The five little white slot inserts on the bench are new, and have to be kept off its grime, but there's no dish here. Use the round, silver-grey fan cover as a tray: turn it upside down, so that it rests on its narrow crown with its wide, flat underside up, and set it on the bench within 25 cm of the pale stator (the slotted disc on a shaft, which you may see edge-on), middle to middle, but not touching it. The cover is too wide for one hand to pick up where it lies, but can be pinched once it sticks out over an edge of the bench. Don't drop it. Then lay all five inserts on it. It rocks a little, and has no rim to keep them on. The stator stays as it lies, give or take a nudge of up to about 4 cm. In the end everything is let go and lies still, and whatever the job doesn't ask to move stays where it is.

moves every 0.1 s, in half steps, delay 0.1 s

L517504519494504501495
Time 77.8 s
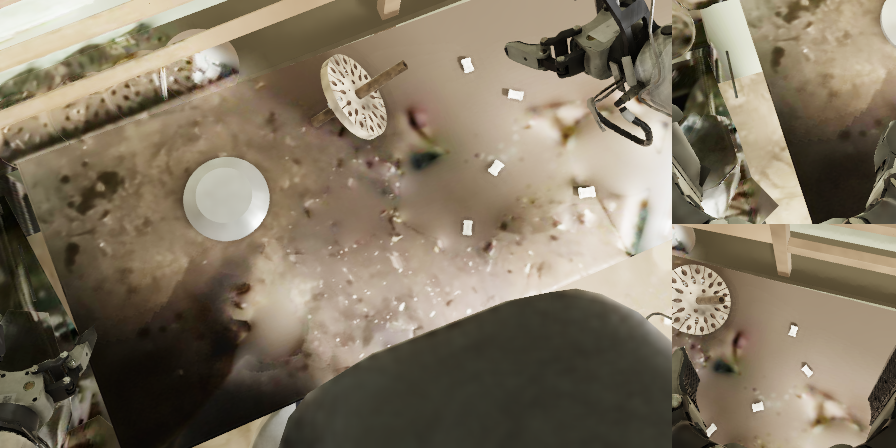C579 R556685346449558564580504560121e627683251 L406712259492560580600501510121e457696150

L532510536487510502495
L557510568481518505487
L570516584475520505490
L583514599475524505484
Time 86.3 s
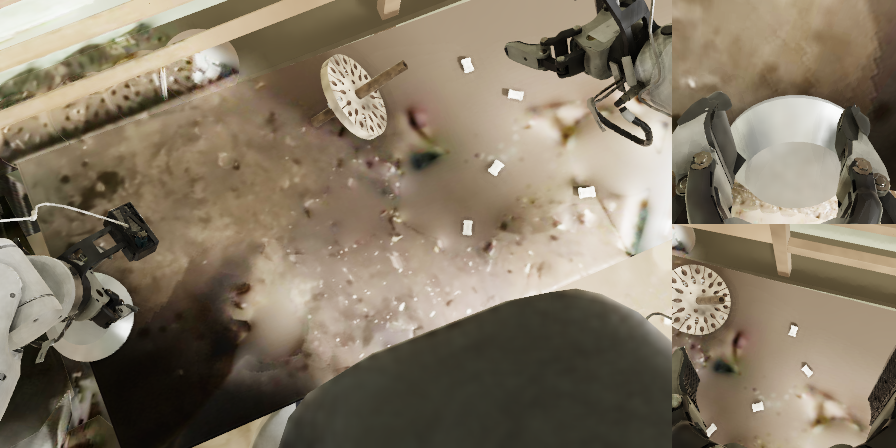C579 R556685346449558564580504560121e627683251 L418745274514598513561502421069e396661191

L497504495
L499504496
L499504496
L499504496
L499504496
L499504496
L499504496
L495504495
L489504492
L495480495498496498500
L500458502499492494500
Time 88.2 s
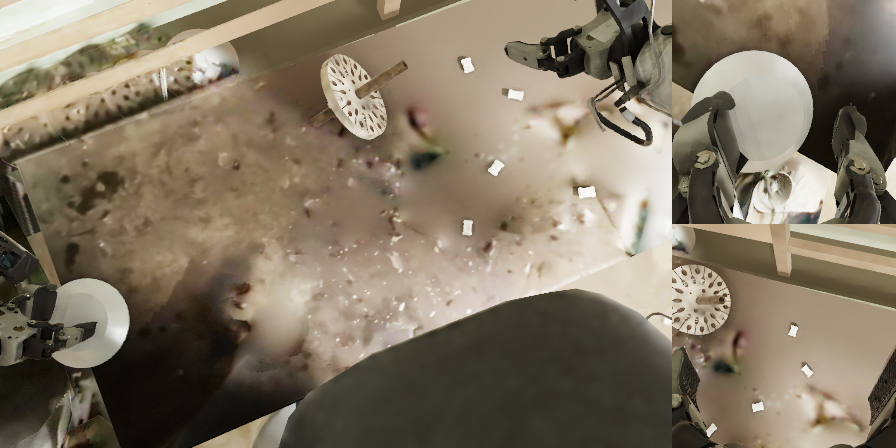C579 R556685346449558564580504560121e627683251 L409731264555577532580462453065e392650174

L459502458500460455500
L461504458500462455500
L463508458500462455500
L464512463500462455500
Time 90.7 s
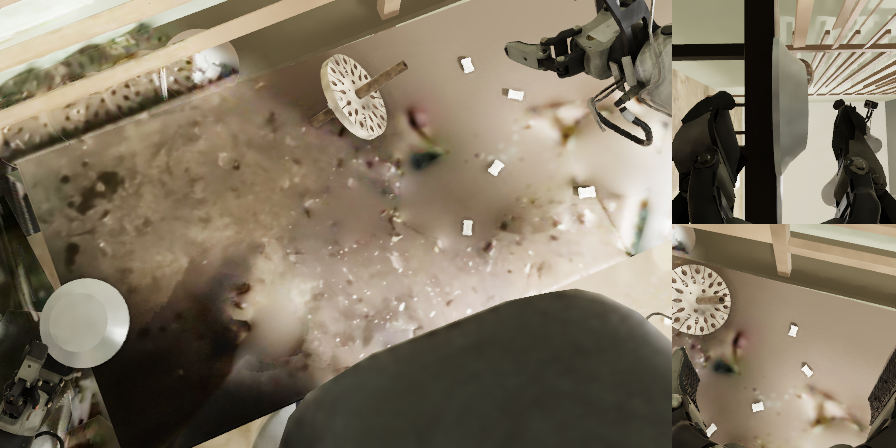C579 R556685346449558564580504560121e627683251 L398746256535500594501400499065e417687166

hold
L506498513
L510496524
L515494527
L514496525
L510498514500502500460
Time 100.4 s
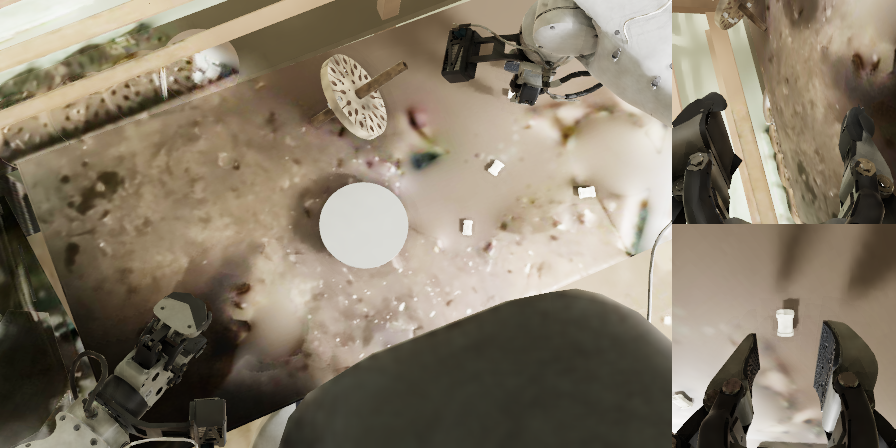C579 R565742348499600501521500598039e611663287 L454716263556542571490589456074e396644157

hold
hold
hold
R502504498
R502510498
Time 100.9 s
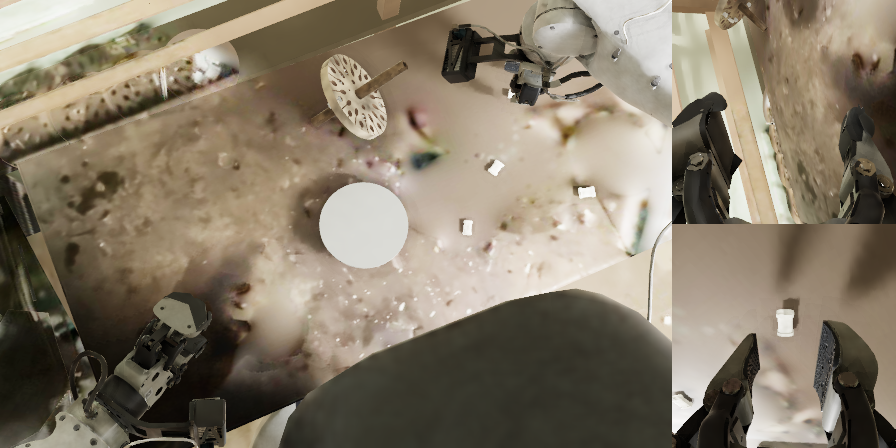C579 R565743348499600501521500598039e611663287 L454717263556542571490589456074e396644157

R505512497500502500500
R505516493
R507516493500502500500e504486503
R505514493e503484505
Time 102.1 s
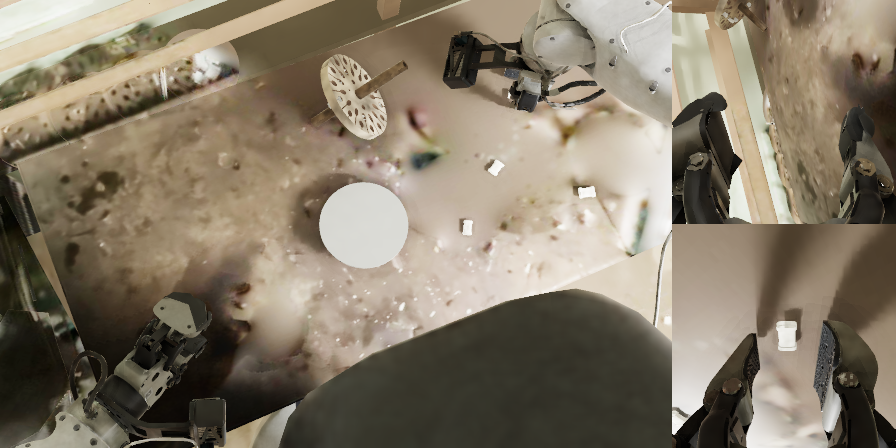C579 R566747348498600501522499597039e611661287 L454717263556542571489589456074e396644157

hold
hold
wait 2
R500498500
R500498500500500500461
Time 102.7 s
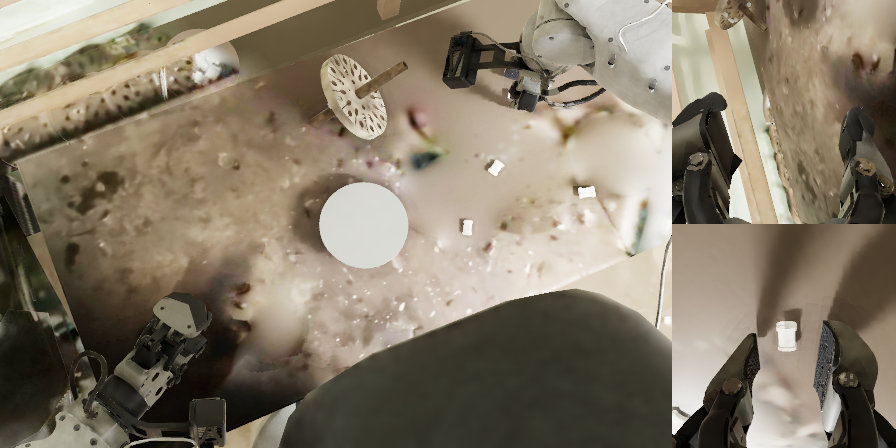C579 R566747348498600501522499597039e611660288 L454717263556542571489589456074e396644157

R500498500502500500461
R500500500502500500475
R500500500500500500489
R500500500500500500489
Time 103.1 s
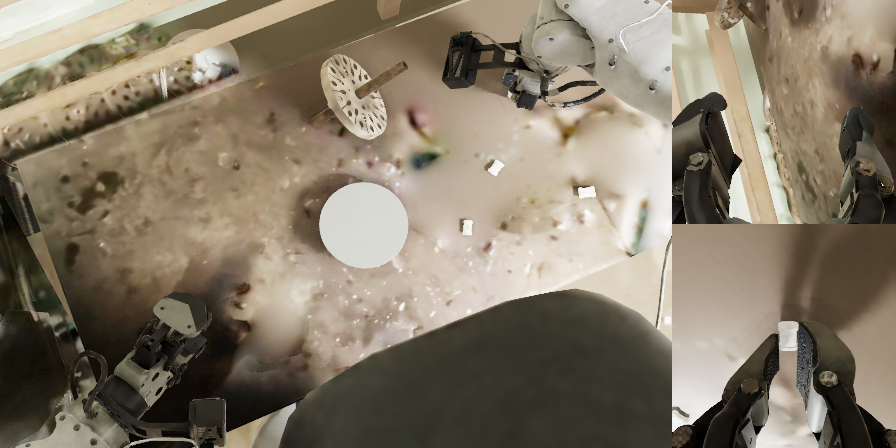C579 R566747348498600502523499597011e612659288 L454717263556542571489589456074e396644157

R500500500500500500489
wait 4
R500474500
R498446500
R469422482502498502490
R442416461502496502490
R414436439502492502490
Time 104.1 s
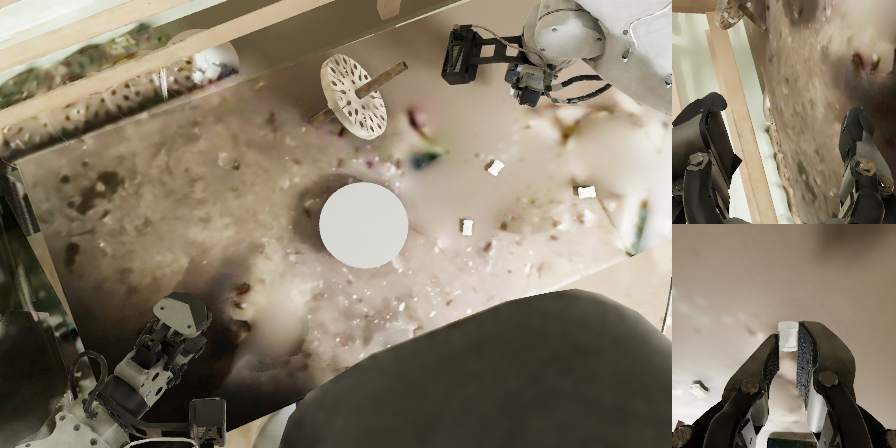C579 R562736344499600501522500598011e613657288 L454717263556542571489589456074e396644157

R403458429502490500490e480480519
R393478417500488500490e465484526
R397486420500488500490
R395494417498488500490
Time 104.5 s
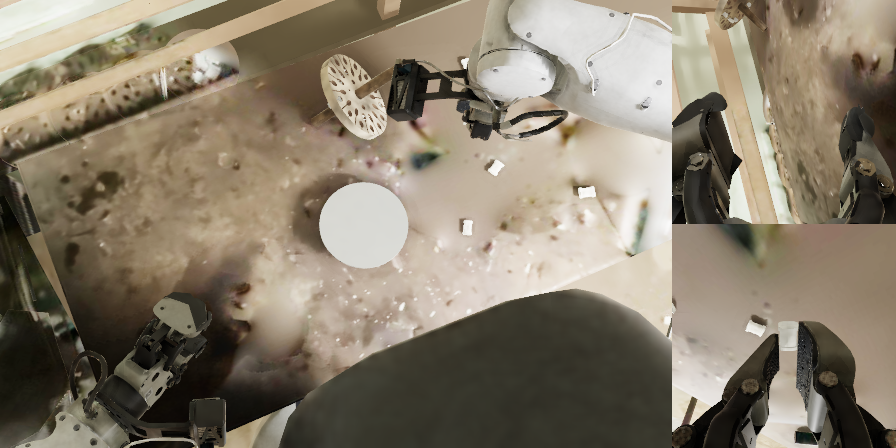C579 R542729329498600501517499599011e608654291 L454717263556542571489589456074e396644157

R395498417500490500490
R394504415500490500490
R398508414498490500490e417494529
R407512422498490500490e416486525
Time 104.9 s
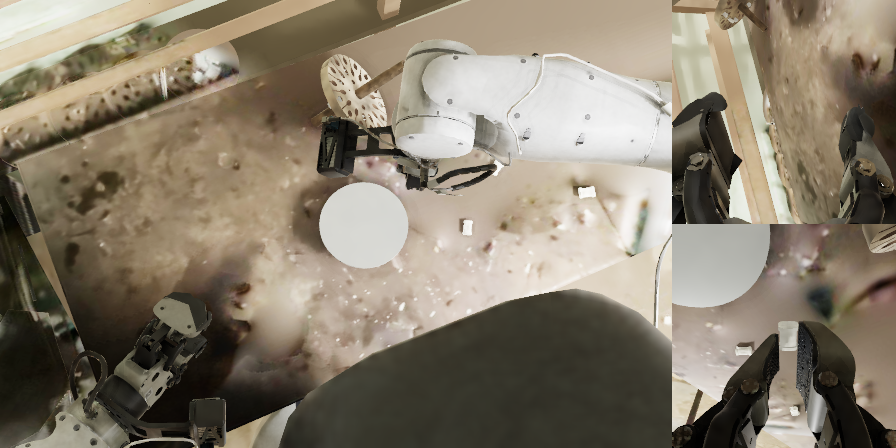C579 R521729312498600500511500599011e595657296 L454717263556542571489589456074e396644157

R416510436502492498490
R433514447
R443518455
R461518468e452482507
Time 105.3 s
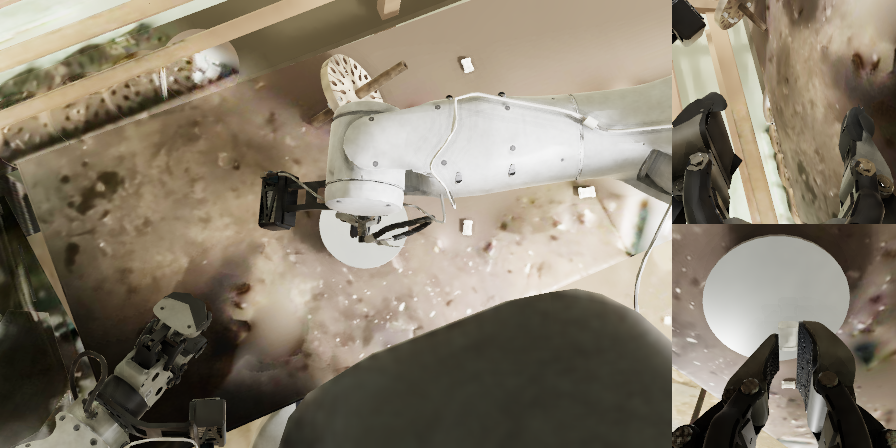C579 R504731299498600501507499600011e580656299 L454717263556542571489589456074e396644157

R472516474e462472507
R491506496
hold
hold
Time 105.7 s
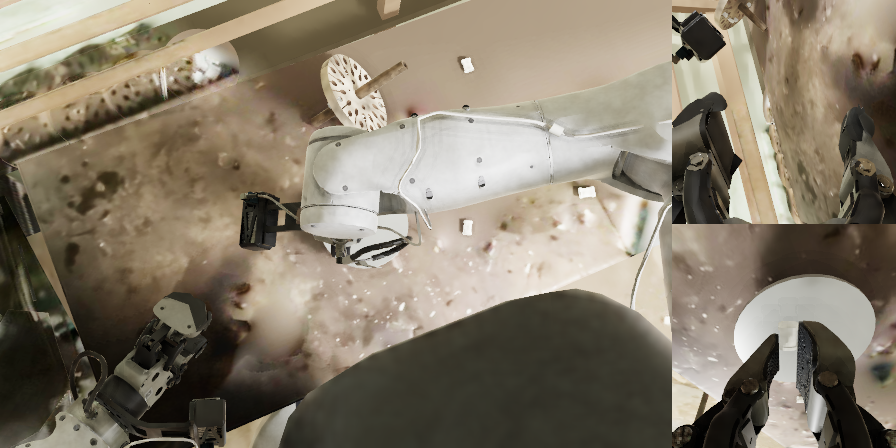C579 R500734295498600500507500600011e574654300 L454717263556542571489589456074e396644157

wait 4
R500510500
R500522500
R503526496
R505526495e491482504
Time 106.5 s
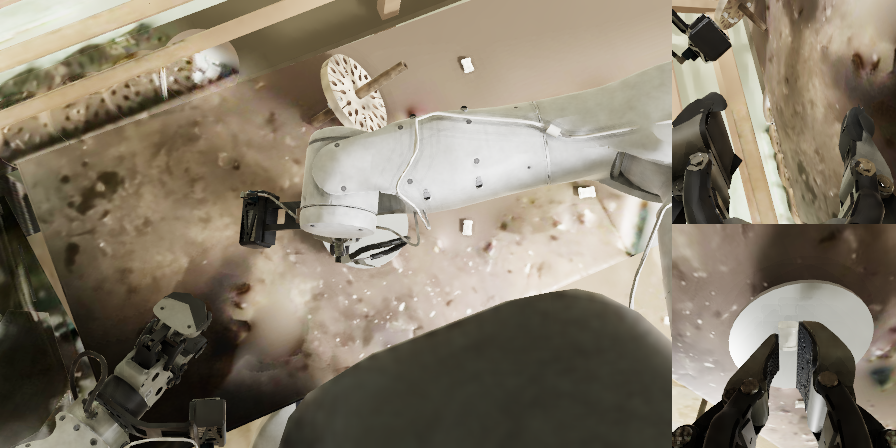C579 R499736295498600501507499600011e573654300 L454717263556542571489589456074e396644157

R503516496498498500514e491478504
R505502507502498498513
R500498502500498500510
hold
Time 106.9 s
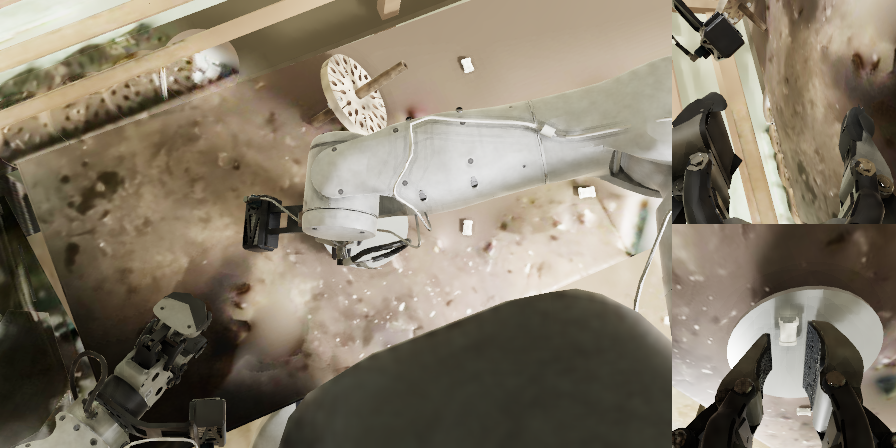C579 R500739295498600500507500600022e572652300 L454717263556542571489589456074e396644157

hold
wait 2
R502478500
R504454501
R543450512502498500500
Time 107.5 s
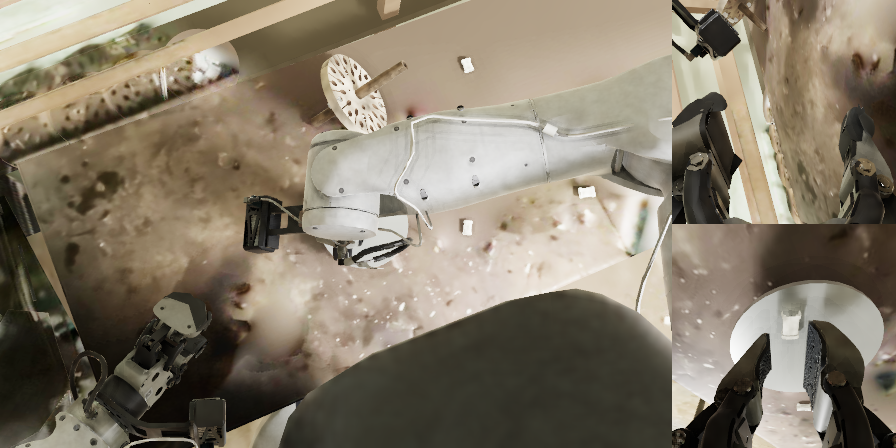C579 R500736295499600500506500600023e574650301 L454717263556542571489589456074e396644157

R584460520502496500500e585446502
R614478523500494500505e607450492
R620488524502494500505
R624498523500496500506
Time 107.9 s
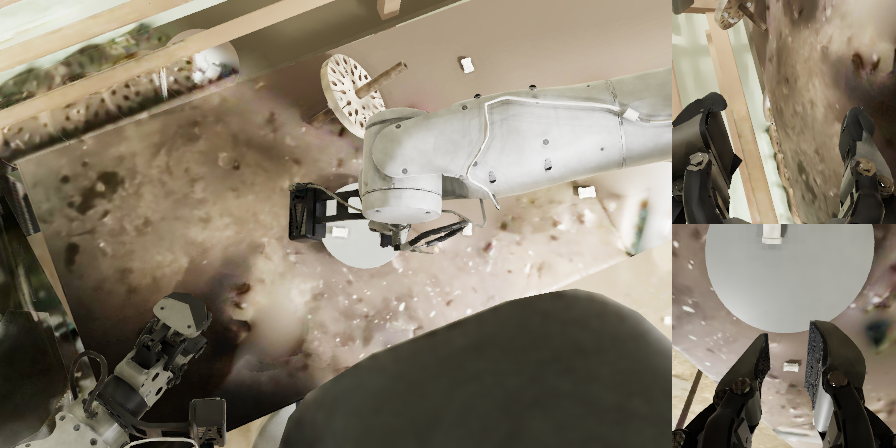C579 R517729298498600500502500600026e590643299 L454717263556542571489589456074e396644157

R622502521500494500500
R622504523500494500505
R620506520500496500500
R620508520500496500500
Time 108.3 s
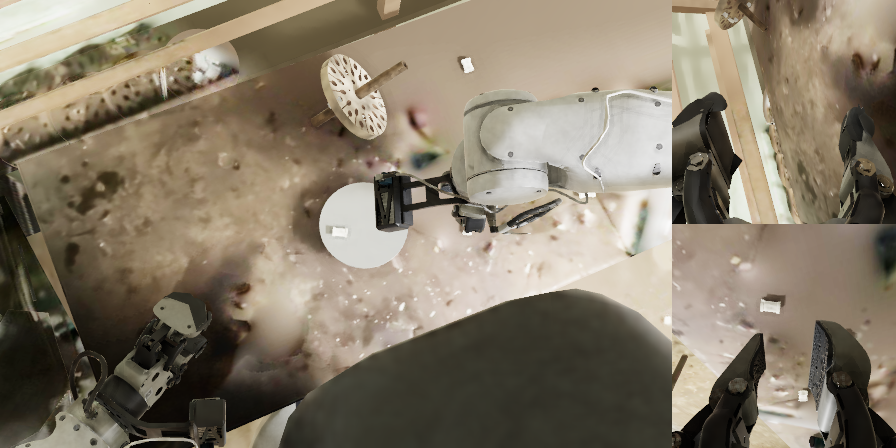C579 R542730303498600500496500600031e613640290 L454717263556542571489589456074e396644157

R621510518500496500500
R618514520500498500500
R614518519498498500500
R601524517500500500506
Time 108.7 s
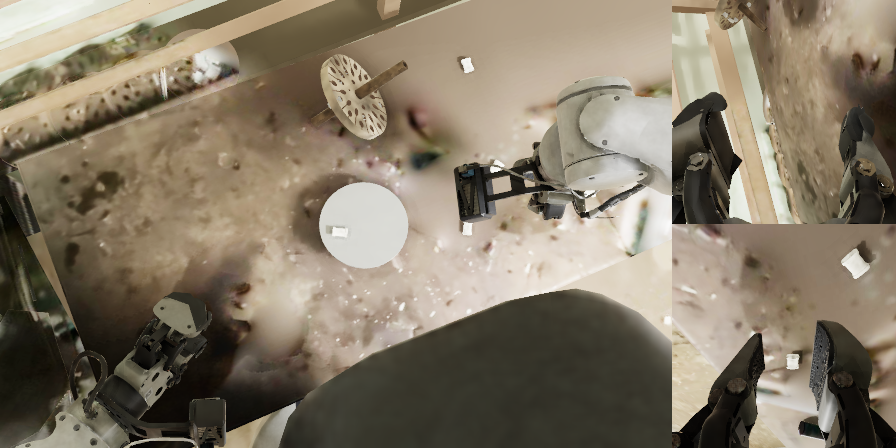C579 R566732308498600500490500600032e631641275 L454717263556542571489589456074e396644157

R591530515500500500506
R572532507
R560532507
R542526504
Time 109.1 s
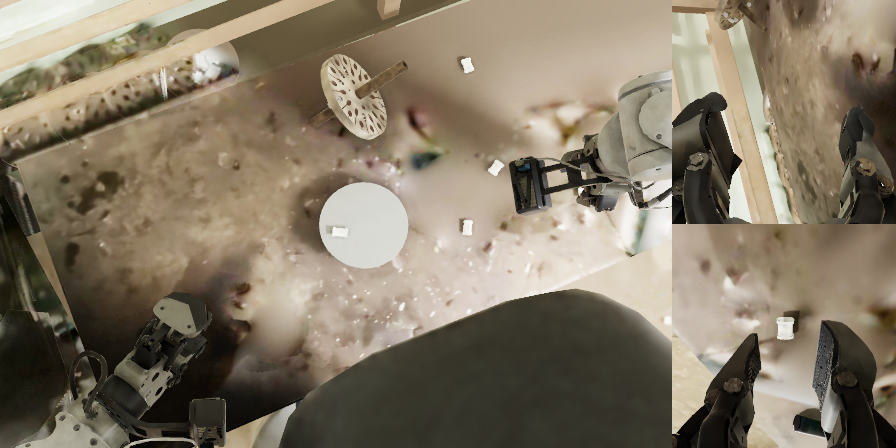C579 R583737311498600500489499599038e638643264 L454717263556542571489589456074e396644157

R533524500
R517514497
R509506496
R503502496
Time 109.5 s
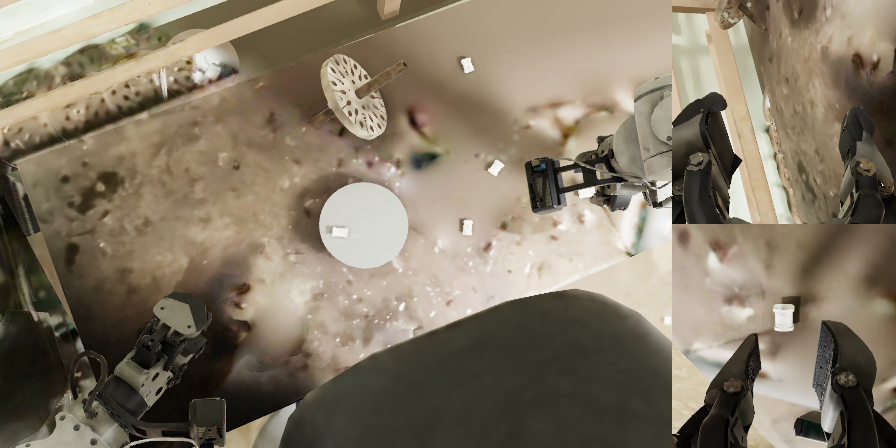C579 R587741312498600500490500599038e639643262 L454717263556542571489589456074e396644157

hold
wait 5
R500514498
R498526498500502500500
R501530496500504498500
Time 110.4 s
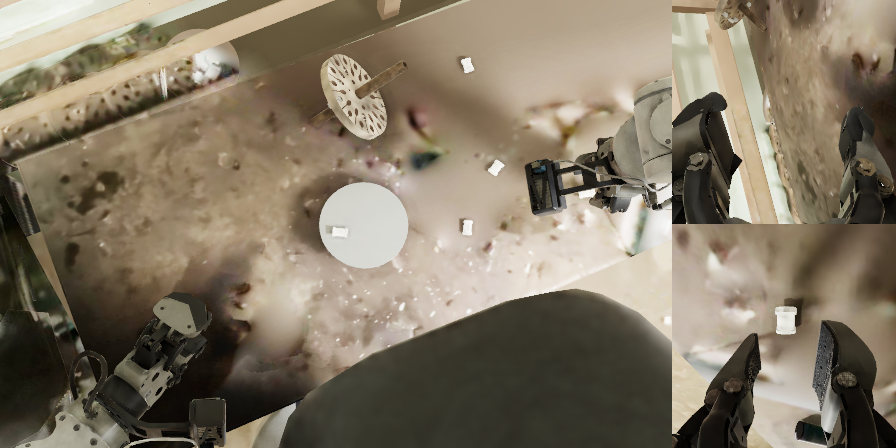C579 R588743311498600500490500600038e639643262 L454717263556542571489589456074e396644157

R501528496
R501516496500502500462
R500506498500502500462
R500500502500500500476
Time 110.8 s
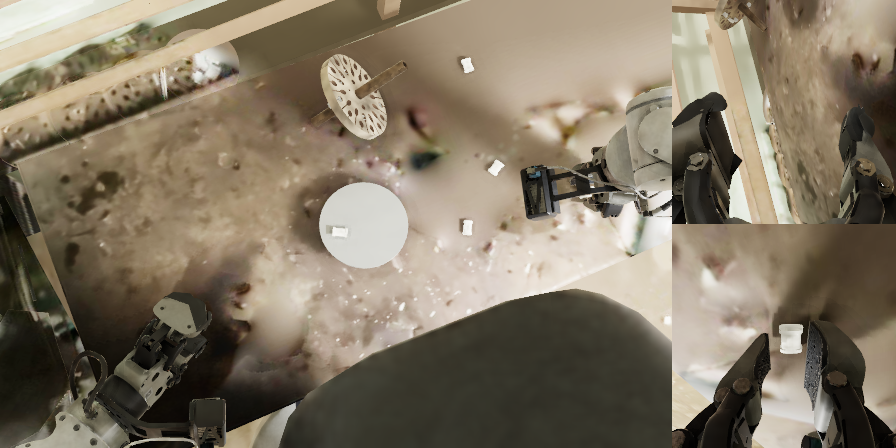C579 R588747310499600500492500600019e638643264 L454717263556542571489589456074e396644157

R500500502500500500487
R500500502500500500487
R500500500500500500487
R500474500
R498446500
R462424499502494502490
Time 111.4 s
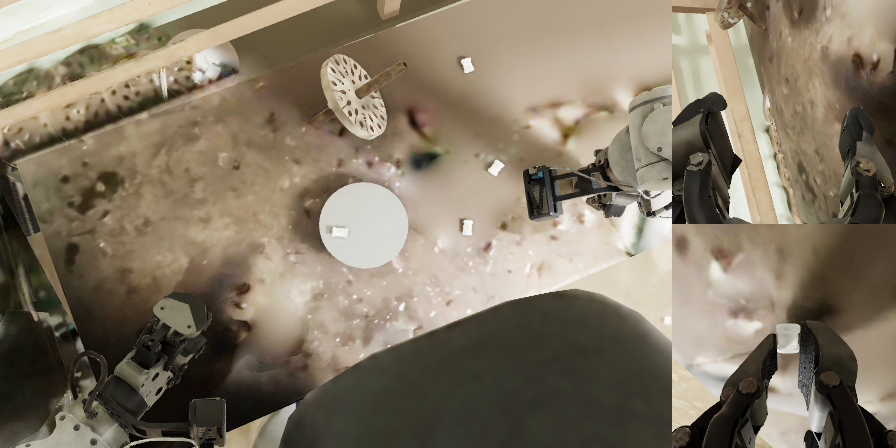C579 R588744310499600499492501600014e638643264 L454717263556542571489589456074e396644157

R428416491502488502490
R393434482504482503490
R376458479504480501490
R371476470502476500490
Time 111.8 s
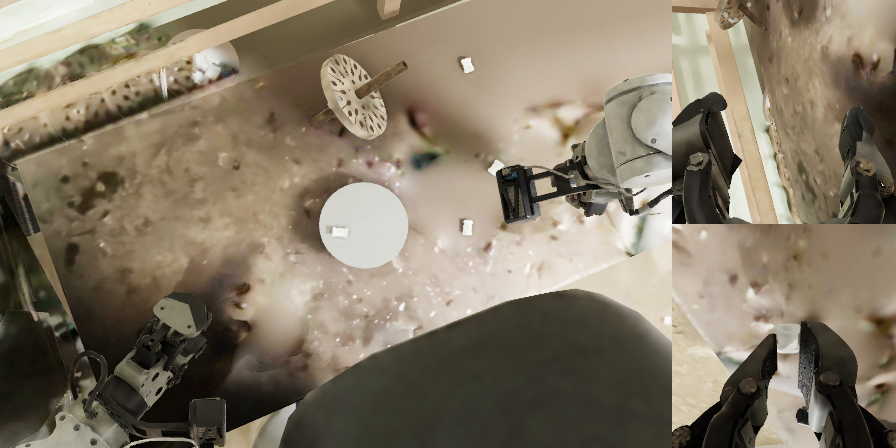C579 R573731307499600499485500599014e635642268 L454717263556542571489589456074e396644157

R371486470502476500490
R372494466500476500490e410506589
R372498466500476500490e397512582
R370502466500480502490
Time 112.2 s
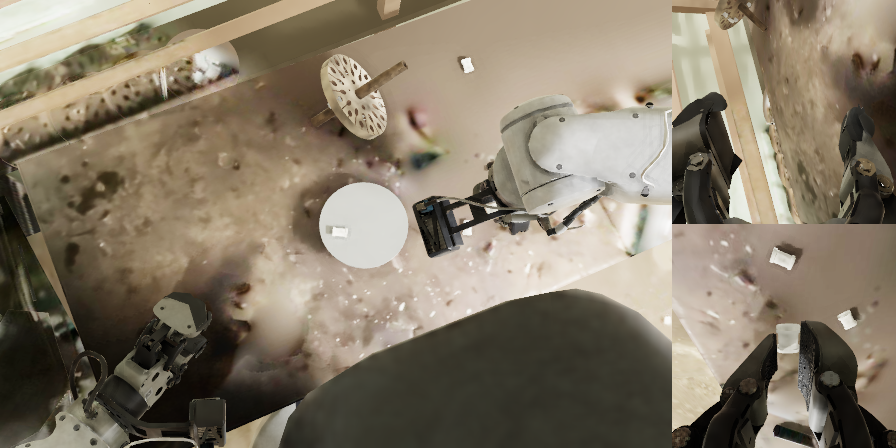C579 R546728301499600500470500595014e618641286 L454717263556542571489589456074e396644157

R372504466500480500490
R386508468500484500490
R395510472500486500490
R415512478500490500490e404494523
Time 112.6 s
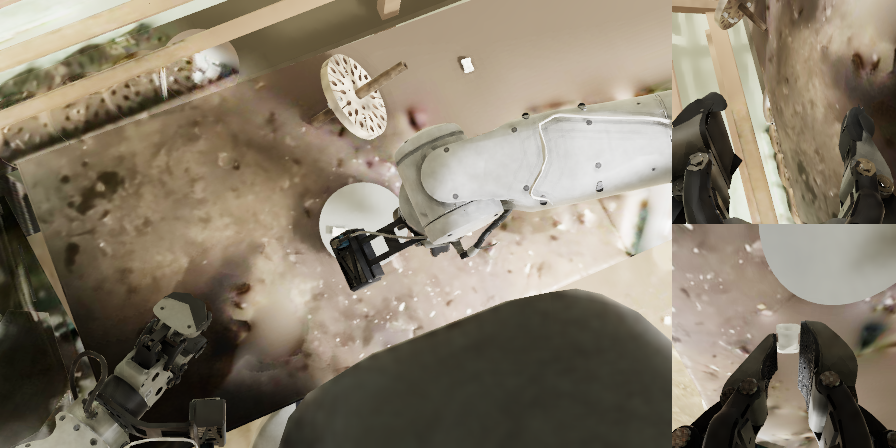C579 R521730294499600500458500591014e595643298 L454717263556542571489589456074e396644157

R428514482e418490515
R453512491
R465510493
R483506495
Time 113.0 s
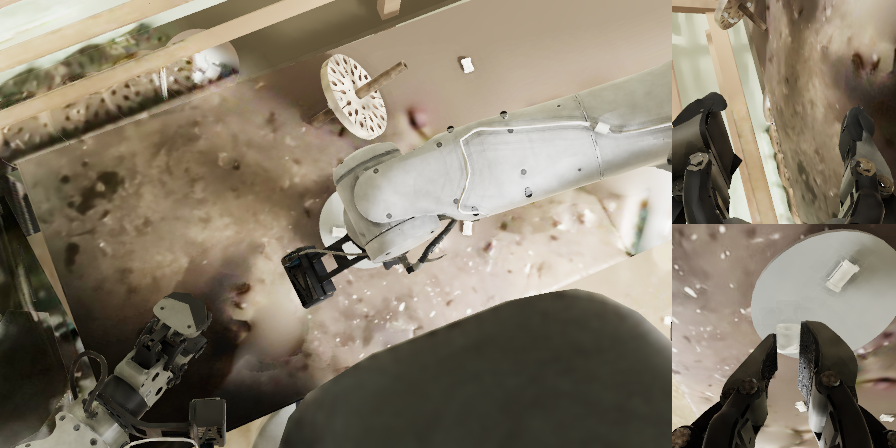C579 R508732291499600500455499589014e580643301 L454717263556542571489589456074e396644157

R494500497e490490500
Re496488501
hold
hold
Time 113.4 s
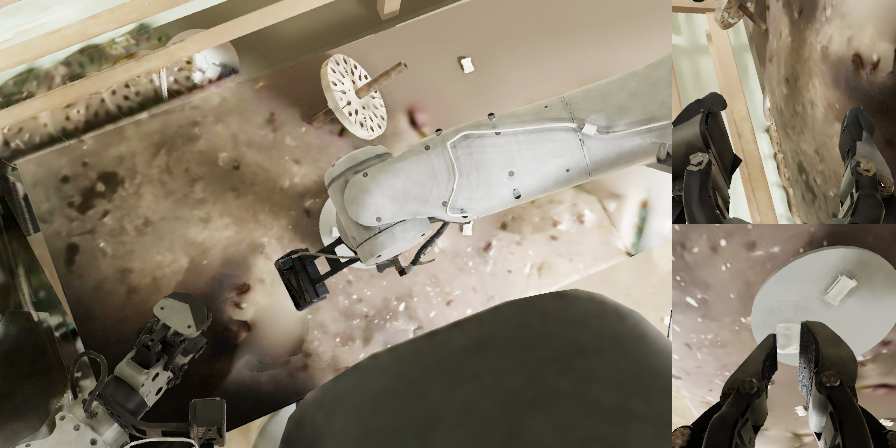C579 R507733290499600500455500589014e578642302 L454717263556542571489589456074e396644157

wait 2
R498510500
R498522500
R502528500
R502528498
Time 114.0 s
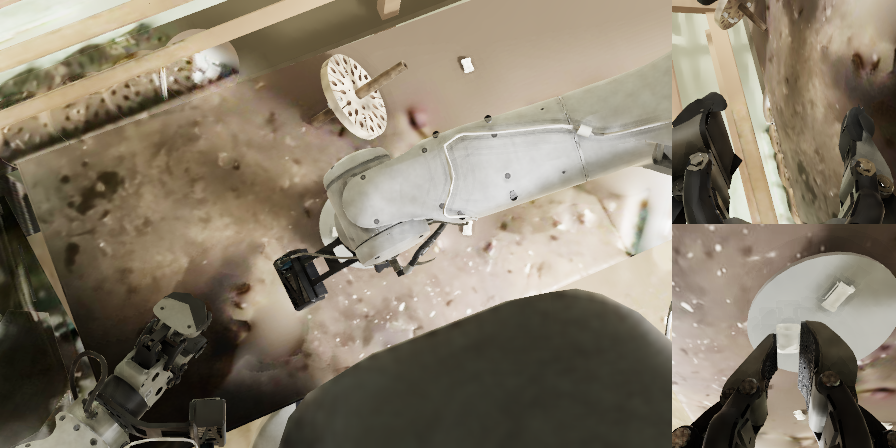C579 R506735291498600500455499589014e577643302 L454717263556542571489589456074e396644157

R502518498498498500514e492496500
R502508498498498500513e494492501
R501500504502500498510
hold
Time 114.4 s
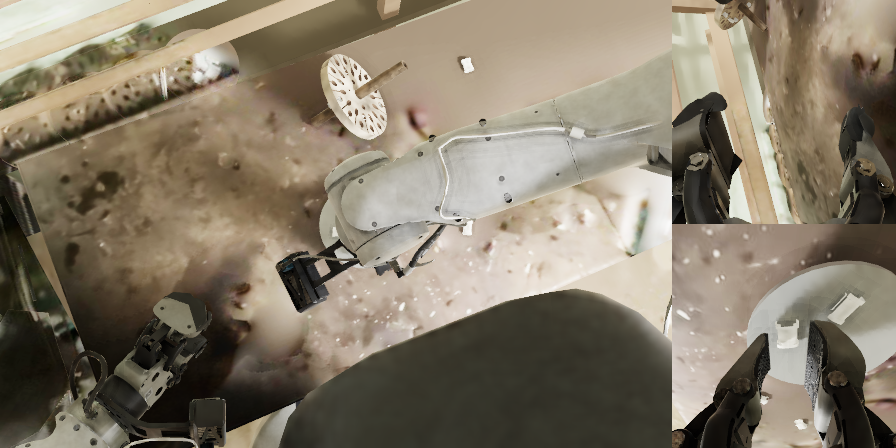C579 R506738290498600499455500589025e576643302 L454717263556542571489589456074e396644157

hold
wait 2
R504474503
R507450505500498500500
R541450530500486502500
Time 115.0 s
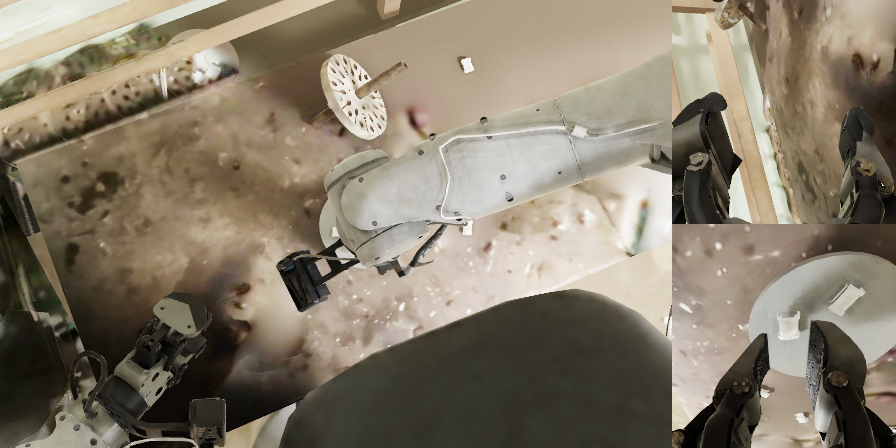C579 R507735291500600500455500589025e578641301 L454717263556542571489589456074e396644157

R580464554500478502500
R603486568502478500507
R607500569502476500507
R609510567500476500508
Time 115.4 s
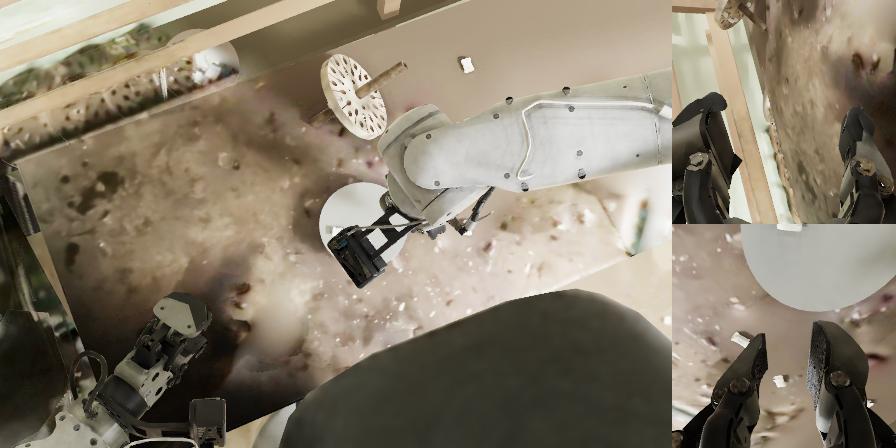C579 R523729302499600500439499580030e595636298 L454717263556542571489589456074e396644157

R608512567498476500505
R597522559498482500500
R586530553500488500500
R567538535500492500500
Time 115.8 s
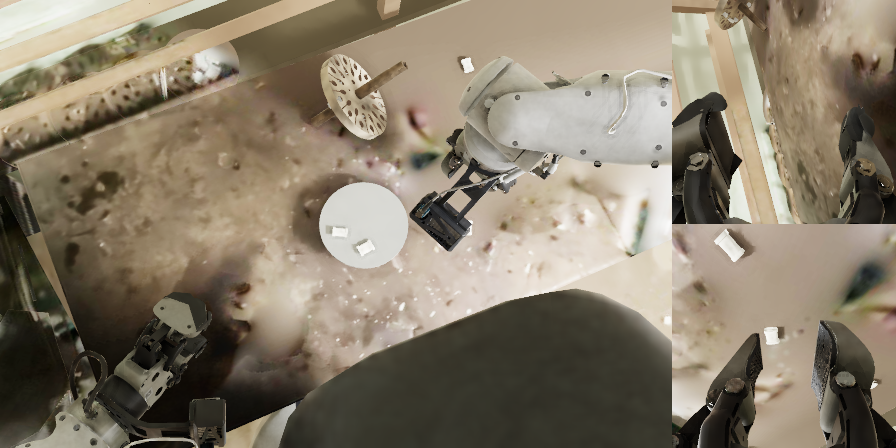C579 R543733315499600500426500567035e612638291 L454717263556542571489589456074e396644157

R550540528500496500500
R534536516
R526528511
R511516504e495486505
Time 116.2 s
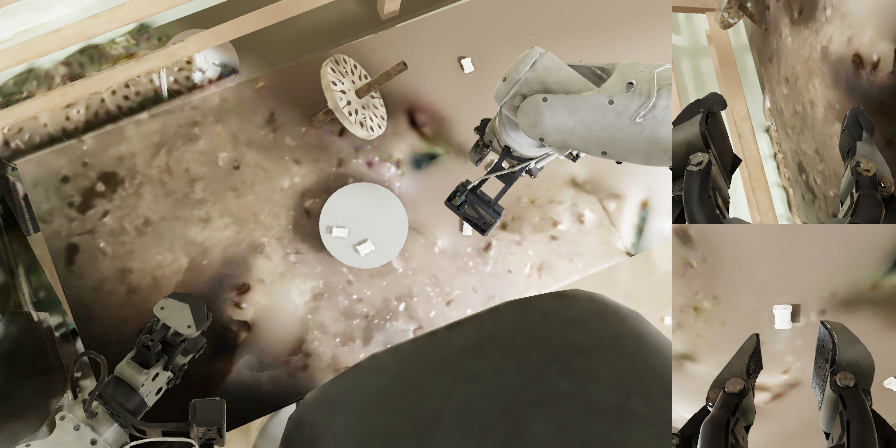C579 R552740321499600500424499565035e617640288 L454717263556542571489589456074e396644157

R505508497e493484505
hold
hold
hold
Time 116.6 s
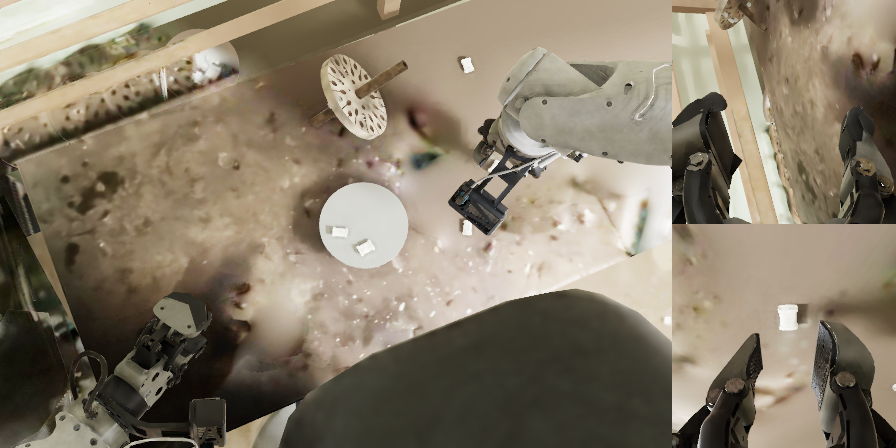C579 R553741321499600499424500565035e616639289 L454717263556542571489589456074e396644157

hold
R500512500
R500526498500502502500
R503532496
R503530494e479490514
R503518496498502500464e481486513
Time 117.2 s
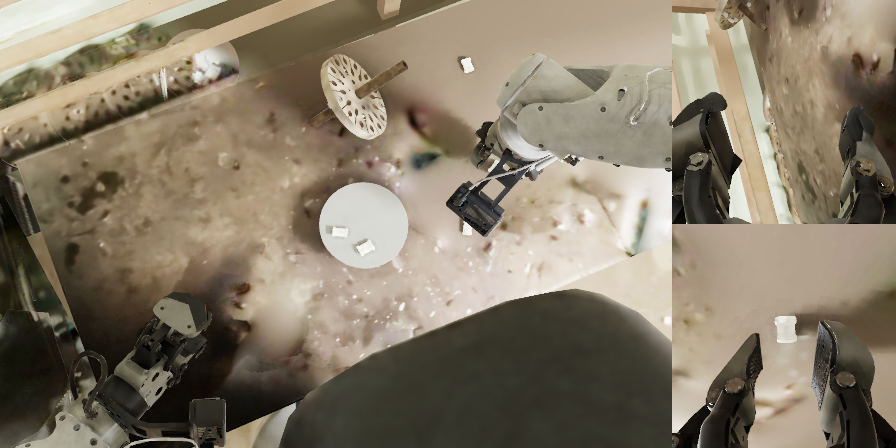C579 R553746320498600500425499566035e615640289 L454717263556542571489589456074e396644157

R506504501498500498464
R500500502500500500478
R500500500500500500488
R500500500500500500488
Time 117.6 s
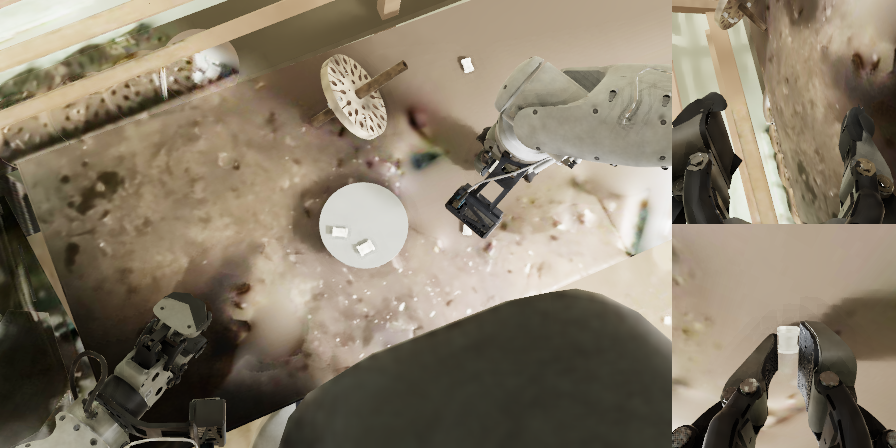C579 R553747320498600499425500566013e613638290 L454717263556542571489589456074e396644157

R500500500500500500488
R500478500
R500456500
R478430496502496500490
R457414492502492500490e485446505
R422428483502484502490e449440523
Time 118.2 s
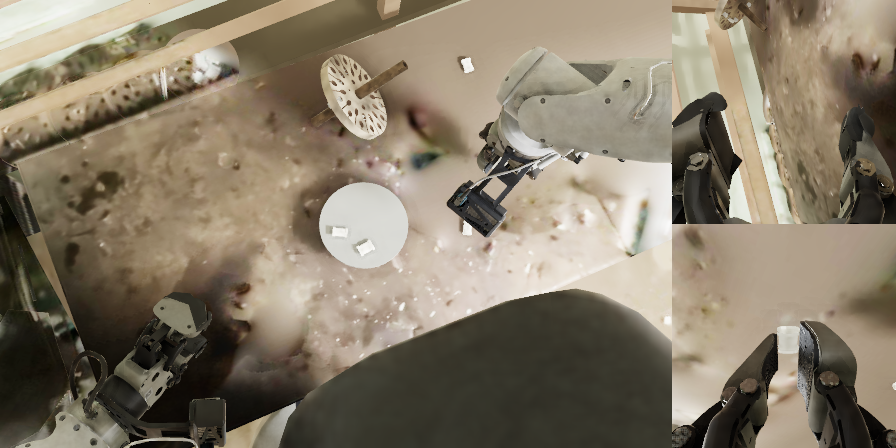C579 R551737319499600498424501565013e613634290 L454717263556542571489589456074e396644157

R404452480502478500490
R392476470502474500490
R385488470502474500490
R390500467500476500490e387478528
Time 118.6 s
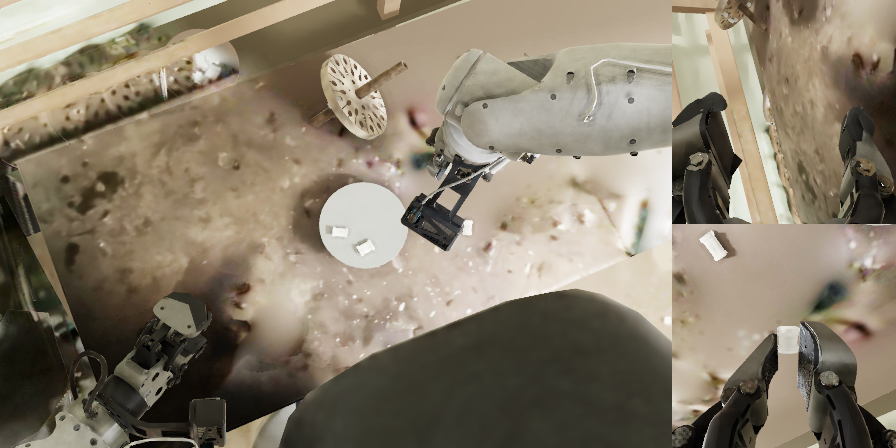C579 R531728314499600499415499553013e599625296 L454717263556542571489589456074e396644157

R394506468500480500490e385482519
R409512473500484498490
R417516476500486500490
R433520477500490500490
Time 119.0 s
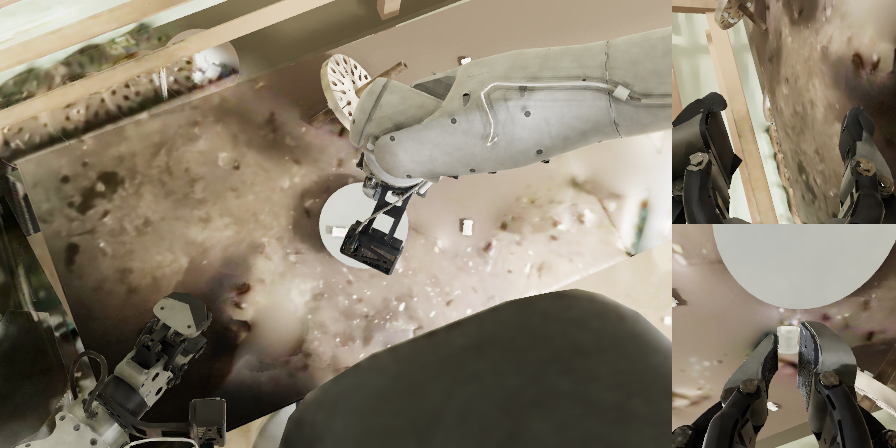C579 R510730308499600499409499541013e578623300 L454717263556542571489589456074e396644157

R445522480498494500490e431500497
R462520487e442492493
R476516496
R488508500
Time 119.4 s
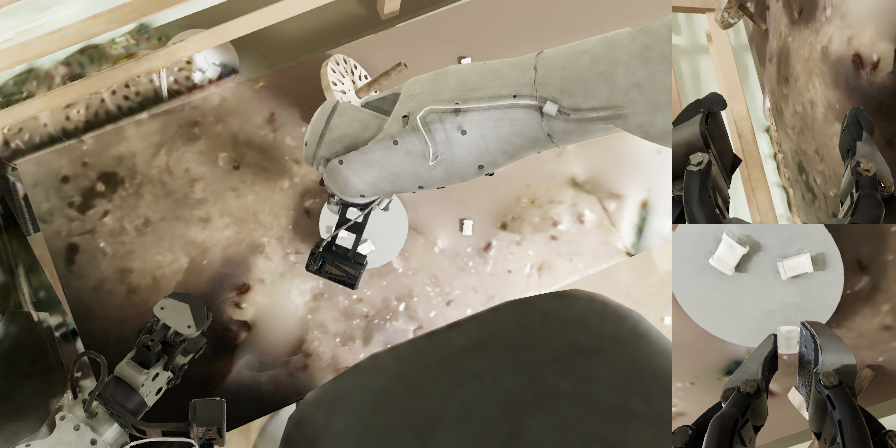C579 R500733304499600498407500537013e566624300 L454717263556542571489589456074e396644157

R496504497
hold
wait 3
R500514498
R498524498
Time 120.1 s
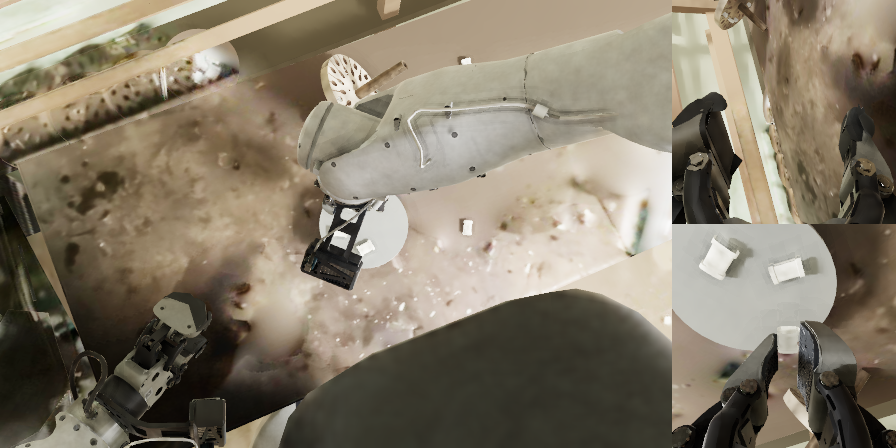C579 R499734304499600499407500538013e564624300 L454717263556542571489589456074e396644157

R500528498
R500526498e480498496
R500514498500500500514e483492495
R502502502502498498513
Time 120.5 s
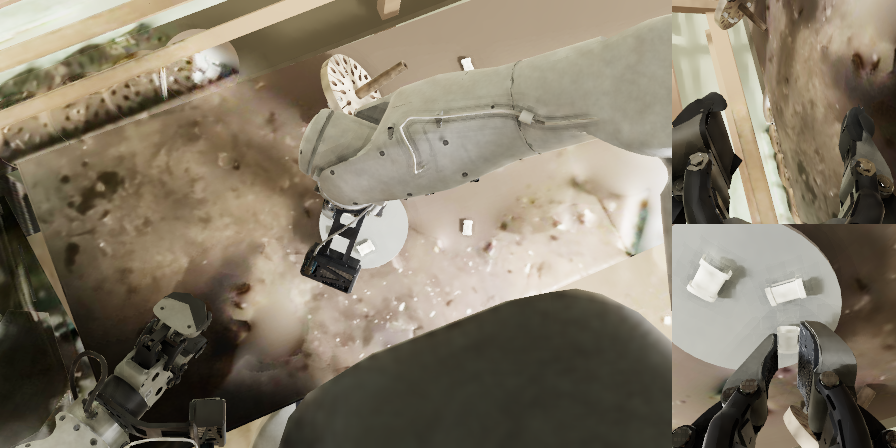C579 R499740304499600498407500538014e562626300 L454717263556542571489589456074e396644157

R500498502502498500510
hold
hold
hold
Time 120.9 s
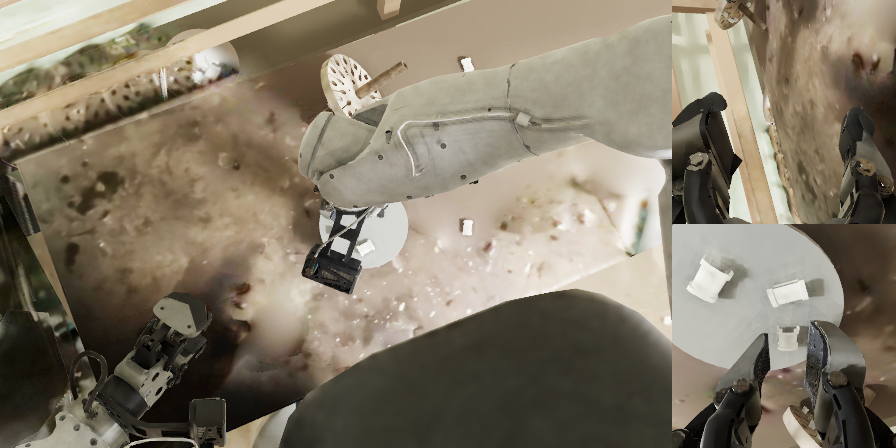C579 R499740304499600499407500537025e562625299 L454717263556542571489589456074e396644157

hold
R502472500
R504446501
R545444496500488500505
R589456490500476500505
R621484482500470500508e603460491
